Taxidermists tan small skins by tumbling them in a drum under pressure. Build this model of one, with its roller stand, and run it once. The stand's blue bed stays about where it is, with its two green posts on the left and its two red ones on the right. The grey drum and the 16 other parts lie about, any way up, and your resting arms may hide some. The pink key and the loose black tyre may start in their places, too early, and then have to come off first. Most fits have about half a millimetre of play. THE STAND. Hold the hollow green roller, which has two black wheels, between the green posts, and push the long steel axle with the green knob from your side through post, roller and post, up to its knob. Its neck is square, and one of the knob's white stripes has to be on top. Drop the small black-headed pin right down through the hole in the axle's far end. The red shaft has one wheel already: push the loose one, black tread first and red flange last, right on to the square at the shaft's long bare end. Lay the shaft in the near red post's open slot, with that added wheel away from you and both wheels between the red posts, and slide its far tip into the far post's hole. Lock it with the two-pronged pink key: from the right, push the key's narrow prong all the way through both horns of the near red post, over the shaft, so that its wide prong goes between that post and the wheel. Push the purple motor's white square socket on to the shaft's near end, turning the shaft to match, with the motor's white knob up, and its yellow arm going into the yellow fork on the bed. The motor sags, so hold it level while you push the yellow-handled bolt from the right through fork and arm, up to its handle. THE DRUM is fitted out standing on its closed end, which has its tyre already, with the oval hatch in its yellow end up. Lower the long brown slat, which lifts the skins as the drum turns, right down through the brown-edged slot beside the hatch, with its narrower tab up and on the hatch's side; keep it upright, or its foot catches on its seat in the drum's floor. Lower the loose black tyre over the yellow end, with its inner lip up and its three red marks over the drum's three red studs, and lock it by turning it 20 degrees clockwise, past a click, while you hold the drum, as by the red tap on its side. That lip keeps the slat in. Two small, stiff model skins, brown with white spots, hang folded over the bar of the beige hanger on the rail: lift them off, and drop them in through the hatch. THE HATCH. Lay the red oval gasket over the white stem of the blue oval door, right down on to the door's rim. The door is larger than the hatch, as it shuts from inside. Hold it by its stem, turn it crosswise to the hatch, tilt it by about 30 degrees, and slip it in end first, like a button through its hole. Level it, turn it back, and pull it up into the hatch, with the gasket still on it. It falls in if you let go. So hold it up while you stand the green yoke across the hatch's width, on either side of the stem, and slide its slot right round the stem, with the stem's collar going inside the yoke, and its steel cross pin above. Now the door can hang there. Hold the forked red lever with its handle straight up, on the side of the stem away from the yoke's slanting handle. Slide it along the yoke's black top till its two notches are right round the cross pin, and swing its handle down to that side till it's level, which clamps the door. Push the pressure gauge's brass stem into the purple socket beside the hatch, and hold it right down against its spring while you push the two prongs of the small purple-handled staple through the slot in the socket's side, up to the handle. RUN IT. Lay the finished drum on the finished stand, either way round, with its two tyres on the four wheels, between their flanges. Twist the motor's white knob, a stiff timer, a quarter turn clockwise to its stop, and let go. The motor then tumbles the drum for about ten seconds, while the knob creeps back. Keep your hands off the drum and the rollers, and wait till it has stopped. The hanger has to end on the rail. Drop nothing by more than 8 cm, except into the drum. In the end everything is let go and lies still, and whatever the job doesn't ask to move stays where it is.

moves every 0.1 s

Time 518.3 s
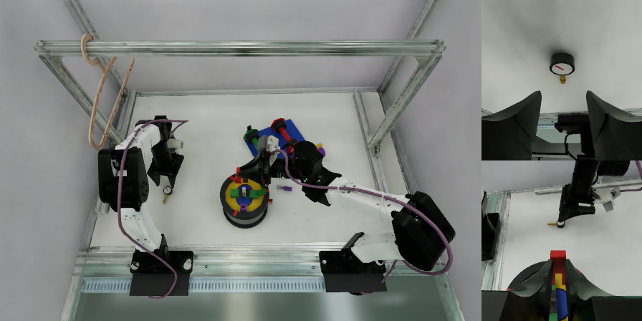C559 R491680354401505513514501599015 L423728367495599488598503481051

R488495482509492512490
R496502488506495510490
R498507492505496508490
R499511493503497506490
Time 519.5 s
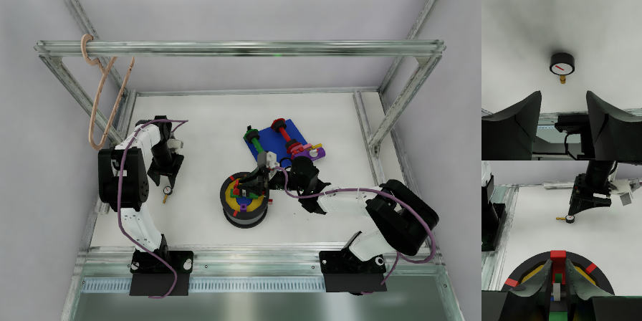C559 R490692350400502508508500600015 L423728367495599488598503481051

R498493497501499503490
R499493499
R499494501
R500495501
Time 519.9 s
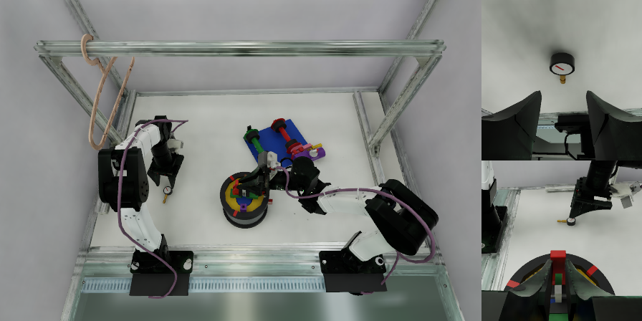C559 R490691350400500508508500600015 L423728367495599488598503481051

R499497500
hold
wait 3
R502502500
R504504499
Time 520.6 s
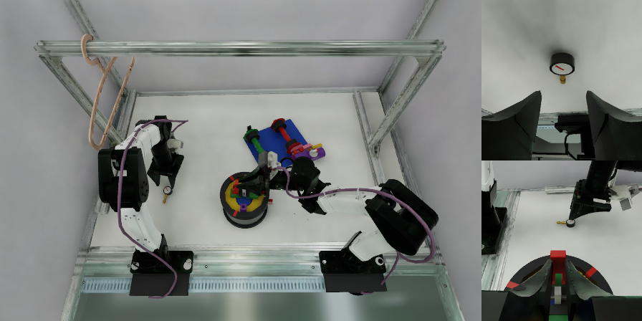C559 R490690350400499508508499600015 L423728367495599488598503481051

R505505499
R506505498
R505501499
R506500500
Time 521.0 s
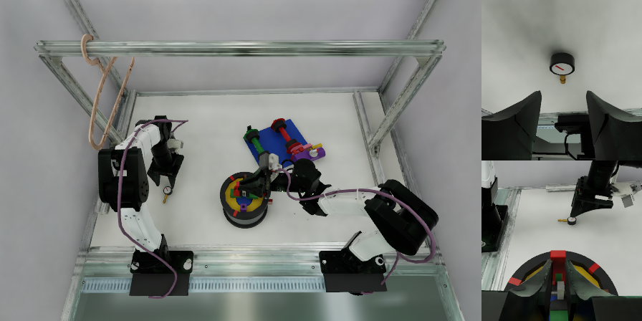C559 R491692349400499508508499600015 L423728367495599488598503481051

R505500500
R505499500
R504500500
R503500500
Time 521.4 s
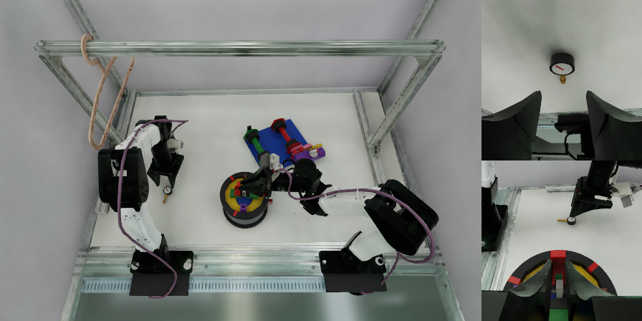C559 R491692349400499507507499600015 L423728367495599488598503481051

R503499500
R503499500
R503500500
R502500499
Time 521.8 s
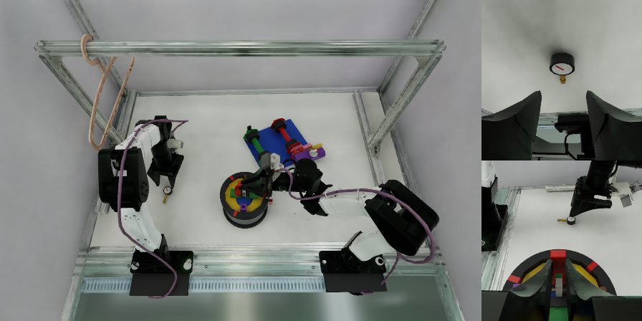C559 R492692349400499507507499600015 L423728367495599488598503481051

hold
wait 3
R500500501
R501500501
R502500501
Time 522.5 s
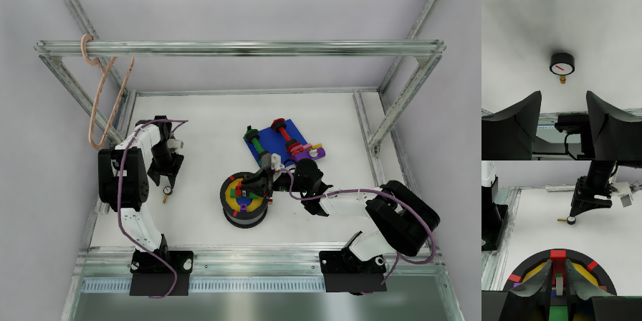C559 R492692349400499507507499600015 L423728367495599488598503481051

R502500501
R502500501
hold
hold
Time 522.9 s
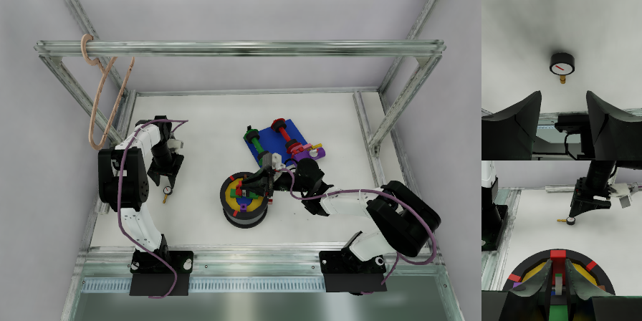C559 R493691349400498507507499600015 L423728367495599488598503481051

hold
hold
hold
hold
hold
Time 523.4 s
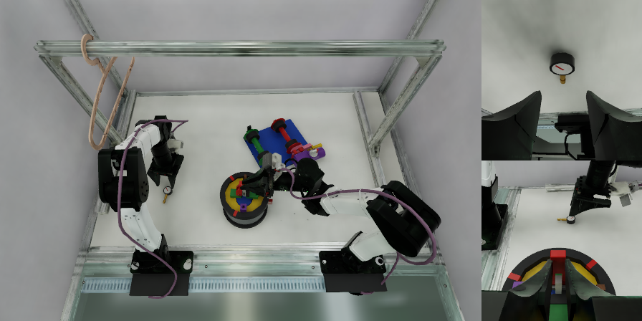C559 R493692350400499507507499600015 L423728367495599488598503481051

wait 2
R501500500
R502500501
R503500501
R504500501
R505500499
R505500499
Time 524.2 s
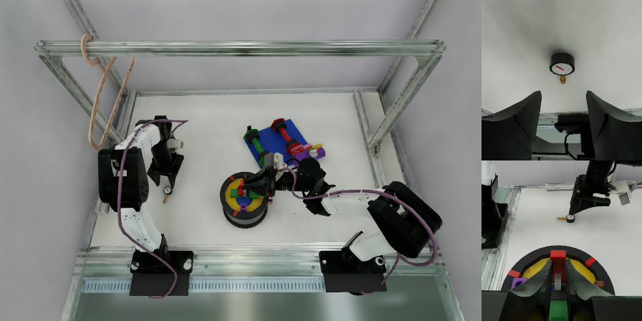C559 R494692350400499508508499600015 L423728367495599488598503481051

R505500499
R505500499
R505500499
R505500499
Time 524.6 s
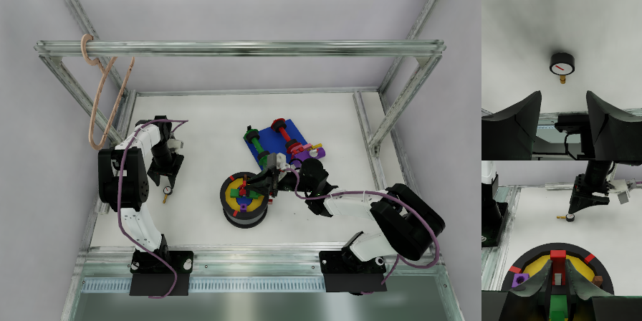C559 R496692350400499508508499600015 L423728367495599488598503481051

R503500499
hold
hold
hold
R501509500496501494490
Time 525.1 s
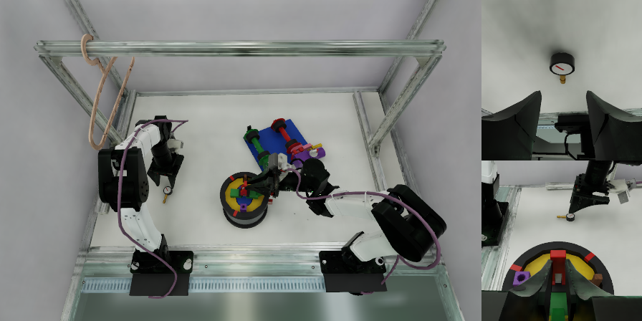C559 R497692349400499507507499600015 L423728367495599488598503481051

R502517499494502488490
R501519499493502484490
R499523500492502481490
R498524501492502478490
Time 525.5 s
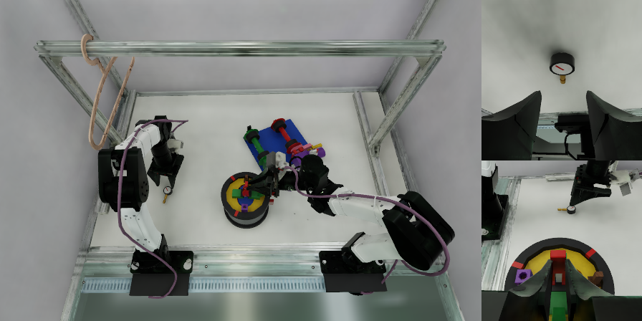C559 R497692349401507508508500600015 L423728367495599488598503481051

R498524499492502475490
R497523499493502474490
R498521499494502474490
R498520499495502475490
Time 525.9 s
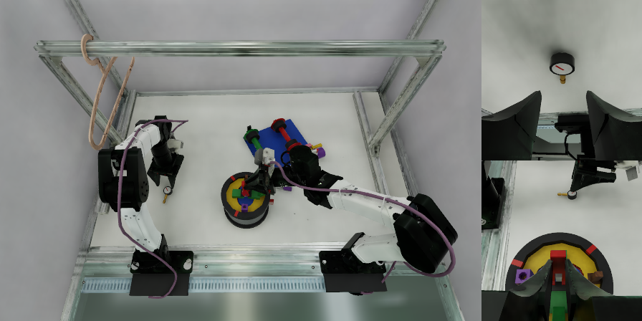C559 R495692350403524508508501600015 L423728367495599488598503481051

R499519499496502475490
R498518499496501475490
R497518500496501475490
R498517500496501475490
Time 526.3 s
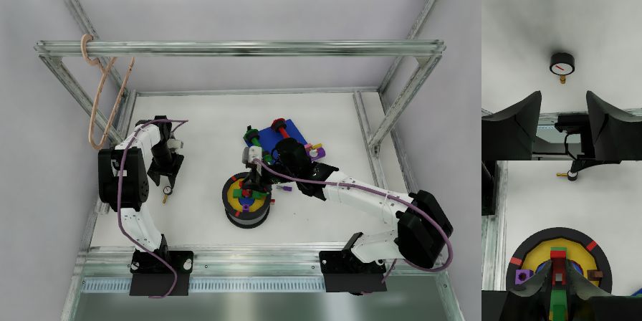C559 R493692350409541507509501600015 L423728367495599488598503481051

R498516500497501476490
R499515499497502476490
R499514500498502476490
R500514500498502476490
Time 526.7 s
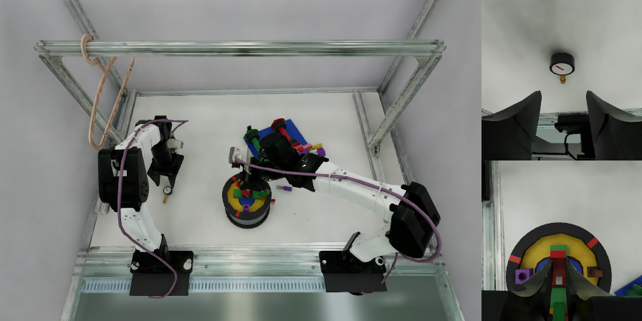C559 R491693350418557507509501600015 L423728367495599488598503481051

R500513500498501476490
R501513499498501477490
R501512499498501477490
R502512499498501477490
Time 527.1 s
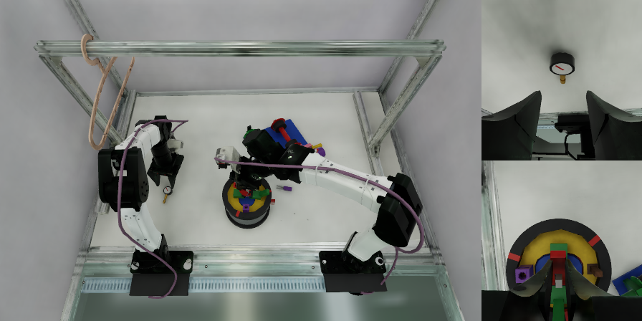C559 R488695350429570506508501600015 L423728367495599488598503481051

R502511499498501476490
R502511498498501476490
R502511498498500476490
R503510497499500477490
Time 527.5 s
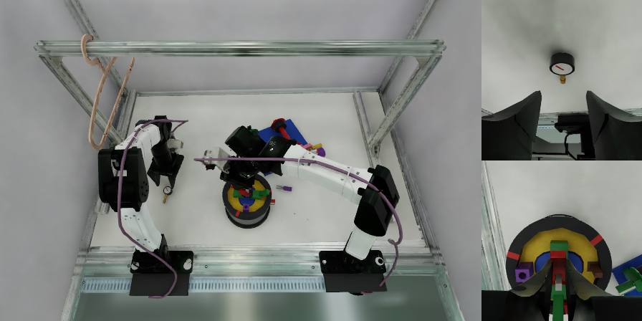C559 R486696351443582504509501600015 L423728367495599488598503481051

R504509497499500477490
R505509497499500477490
R506509496498500477490
R504507497499500481490
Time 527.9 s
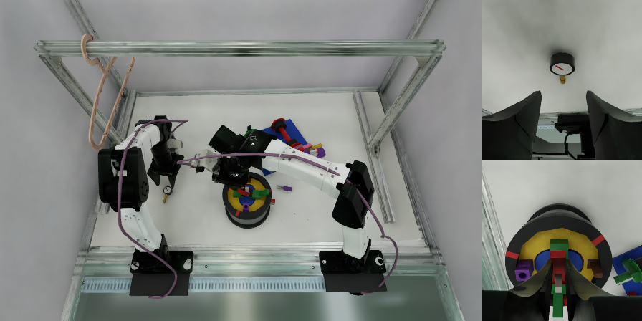C559 R485698351459591503509501600015 L423728367495599488598503481051

R502506498500499486490
R500504498501499490490
R497503499501499493490
R495503500501499494490
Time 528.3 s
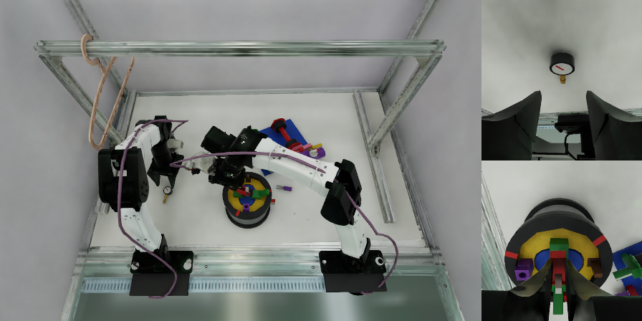C559 R484699351466594502508501600015 L423728367495599488598503481051

R492503501501499495490
R492502501501499496490
R492502501502499498490
R493502500
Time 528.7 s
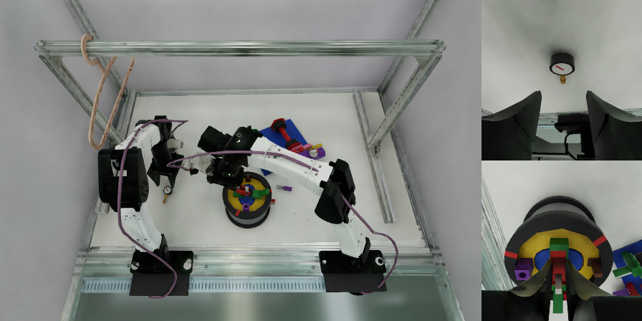C559 R484700351469595501508501600015 L423728367495599488598503481051

R493501501
R493501501
R493502501
R493501500
R493501501
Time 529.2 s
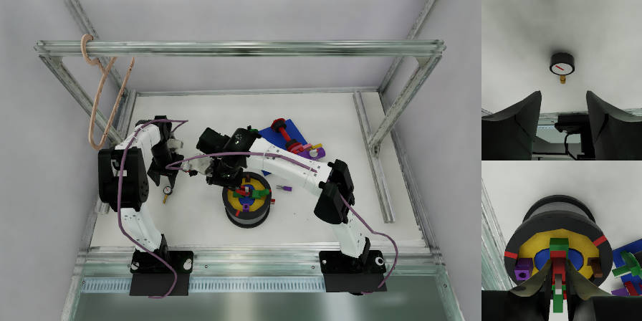C559 R484700351470595502508500600015 L423728367495599488598503481051

R494500502
R494500501
R495500501
R496500501
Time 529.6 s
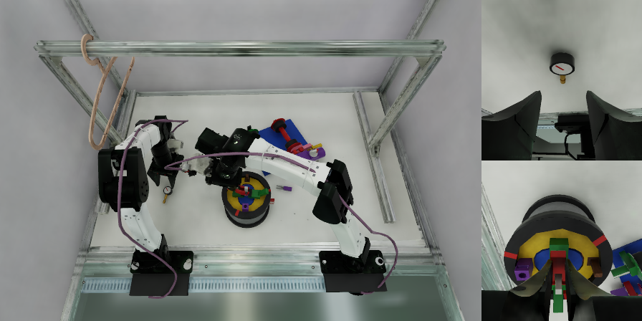C559 R483700351470595503508499600015 L423728367495599488598503481051

R496500501
R496500501
R496500500
R496500501
R496500501
R497499501
R497500500
R498500500
hold
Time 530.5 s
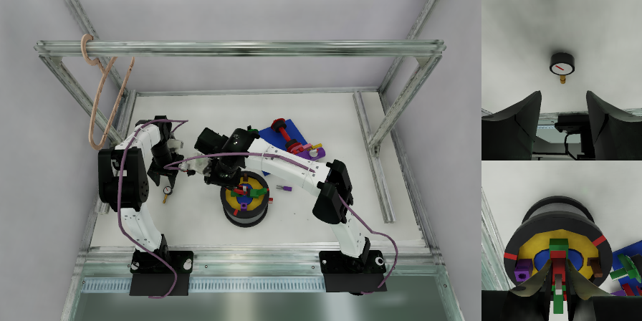C559 R482700351469595504507499600015 L423728367495599489598503481051

hold
R502500499
R502500499
R501500499
R502500499
R502500499499500499507
R502500499
R500504499
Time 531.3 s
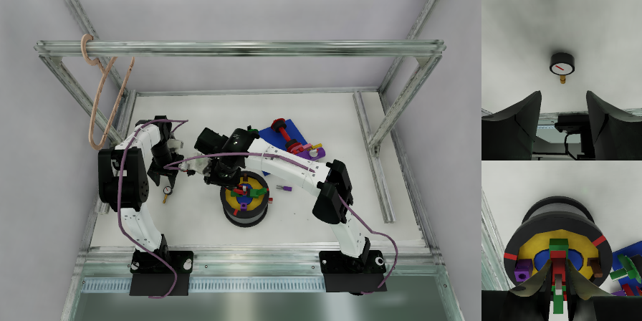C559 R482700351469595504507499600016 L423728367495599489598503481051

R500508499
R499511499
R499510499
R499513499
R499516498
R499519498499500498500
R500520498
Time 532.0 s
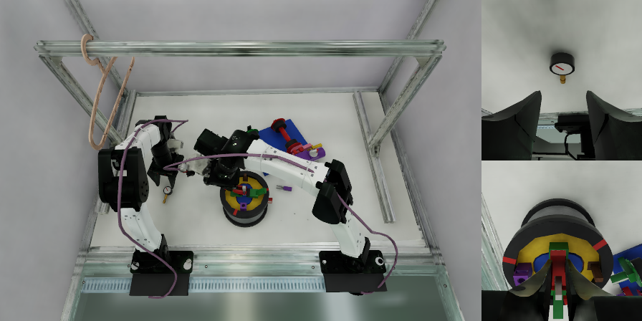C559 R481702352468595504507499600016 L423728367495599489598503481051

R501516498499500497500
R502514498499500497500
R503512498499500497500
R503510498
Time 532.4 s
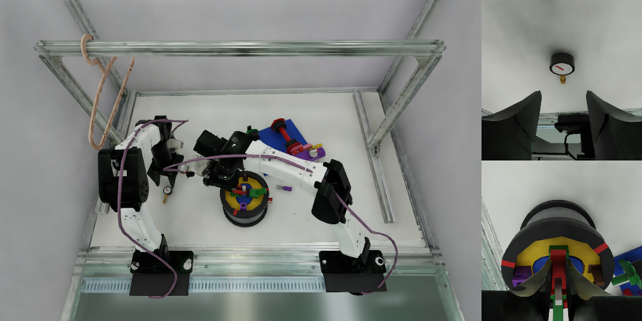C559 R481703352468595503507499600016 L423728367495599489598503481051

R503510498
R503510498
R503510498
R503508498
R504506498
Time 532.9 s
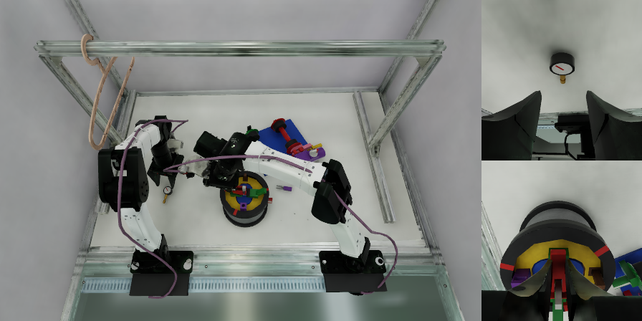C559 R480704352468595503507499600016 L423728367495599489598503481051

R504505498
R504505498
R504504498
R504503498
R504503498
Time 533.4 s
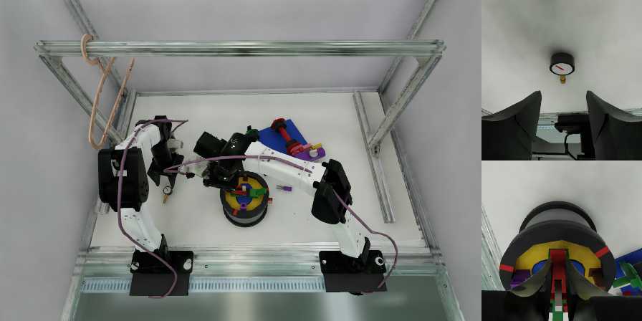C559 R480705352468595504507499600016 L423728367495599489598503481051

R502501499499500499518
R500499500500500500518
R500495500500500500515
R500486501
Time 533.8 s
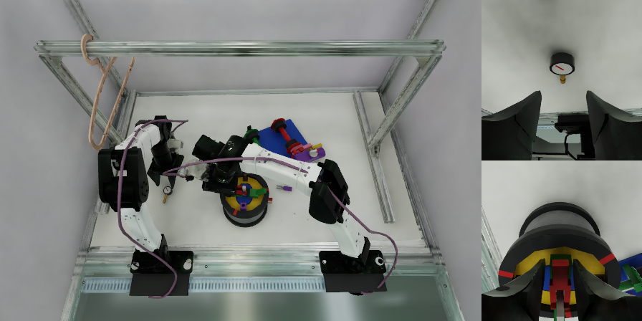C559 R480708351470595502506500600033 L423728367495599489598503481051

R503477500500501500500
R506472498499501499500
R506465498
R509462498498500500500
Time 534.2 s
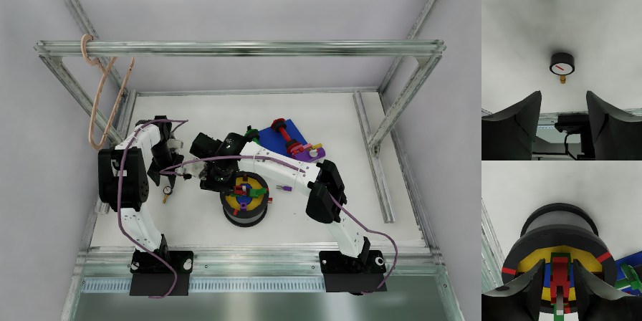C559 R479704351470595502506500600033 L423728367495599489598503481051

R520458500496499502500
R531456501494499504500
R549451503492498507500
R562439507493498512500
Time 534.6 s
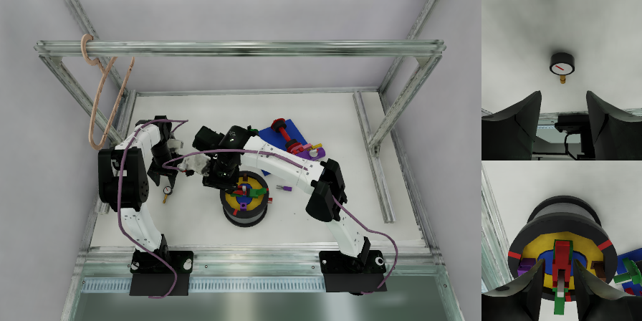C559 R484700351470595496505506600033 L423728367495599489598503481051

R574438514495498519500
R576443517497497525500
R577467519499497529500
R572487522502496532500
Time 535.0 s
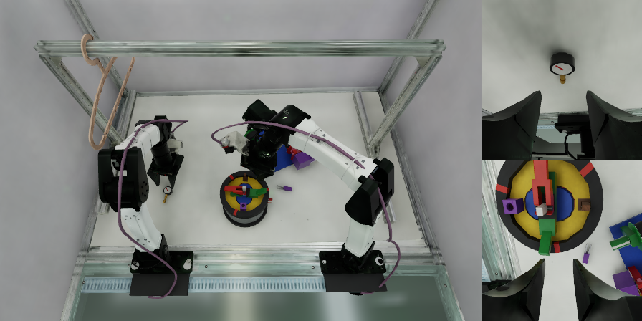C559 R509691358454589491508514599033 L423728367495599489598503481051

R568507520508497535500
R562513518513497537500
R554519515521500537500
R547519517527501536500
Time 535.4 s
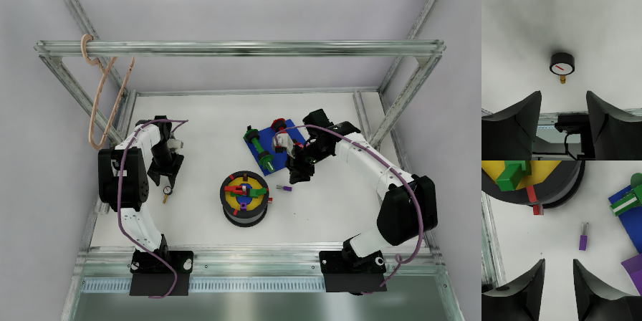C559 R534705360433574497513516598033 L423728367495599489598503481051

R534521520529503531500
R525520524528503526500
R512514527524503520500
R506510526520502516500
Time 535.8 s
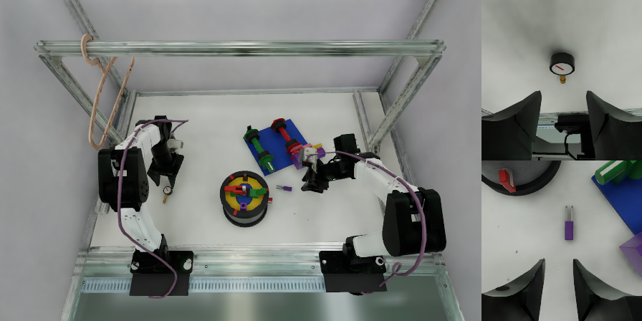C559 R544719362421561511519506598033 L423728367495599489598503481051

R501505522515501512500
R501506517511502510500
R498503512508501507500
R494500510506501506500
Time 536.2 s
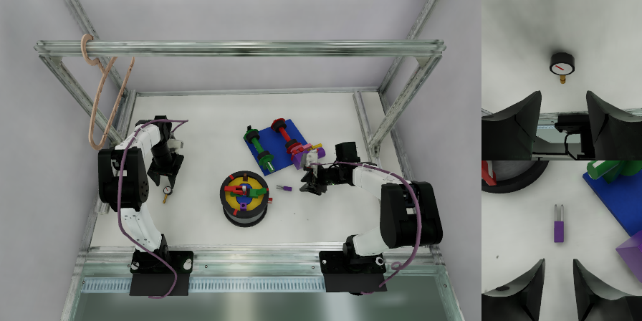C559 R544726365418554518520499598033 L423728367495599489598503481051

R492498506502501505500
R490500500499500505500
R491497498498499504500
R494494499499499504500
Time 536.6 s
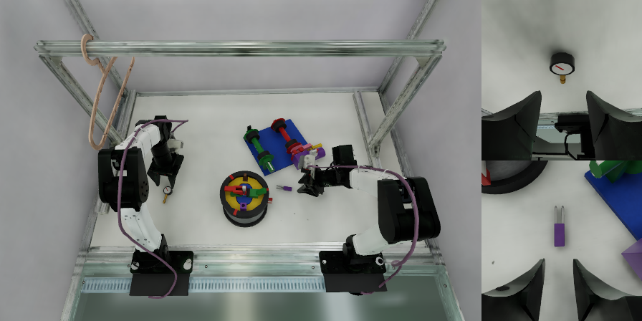C559 R543730365417554517520500598033 L423728367495599489598503481051

R497490502500500504500
R498488502501500504500
R498489502500500504500
R498489501500500503500
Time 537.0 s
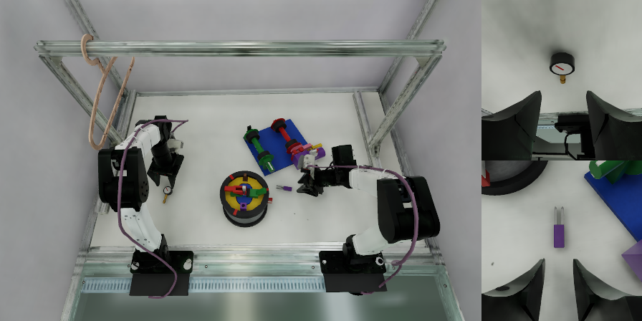C559 R542729365417553517520500598033 L423728367495599489598503481051

R498489501500500503500
R499490501
R500491502
R500492503
